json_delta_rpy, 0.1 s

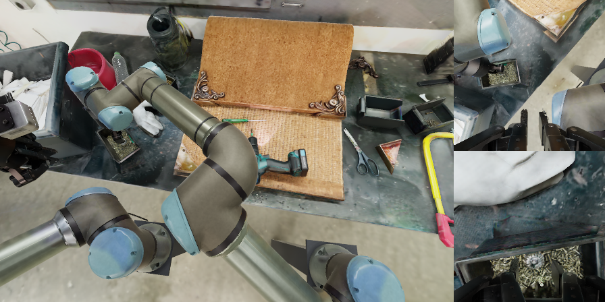R 389 517 54, -12 17 -98, -82 -57 0, 43. L 185 413 394, 17 17 -97, -80 -56 -24, 16. Camera 85 3 767, 36 9 -93, 11 -99 -6

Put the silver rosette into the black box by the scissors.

{"right": {"position": {"x": 0.3, "y": -0.4, "z": 2.9}}}
